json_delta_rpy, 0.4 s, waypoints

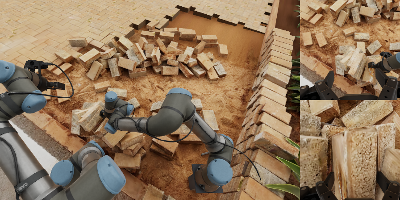R 400 269 270, -9 21 -97, -40 -90 -16, 87. L 375 455 716, 49 -1 -87, 1 -100 2, 88. Camera -140 -28 1360, 57 -2 -82, -1 -100 1

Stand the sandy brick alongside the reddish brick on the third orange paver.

{"right": {"position": {"x": 6.2, "y": 14.9, "z": 25.5}, "rotation": {"roll": 13.6, "pitch": -7.9, "yaw": -4.9}, "grip": 0.99}}
